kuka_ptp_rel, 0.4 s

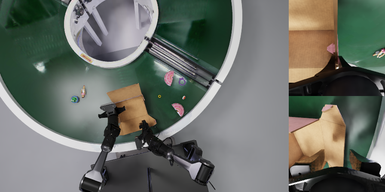R joints 54 92 -53 -6 36 -36, 230 -41 68, 32 22 -92, -94 0 -33, 57. L joints -34 106 -73 33 34 -58, 413 95 95, 67 4 -74, -3 100 2, 5. Camera 380 -85 1189, 4 -2 -100, -26 -97 1

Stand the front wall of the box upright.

R: PTP_REL {A1 -0.45, A2 1.34, A3 1.02, A4 0.61, A5 -2.41, A6 -0.99}
R: GRIP(58.0)
L: GRIP(0.0)
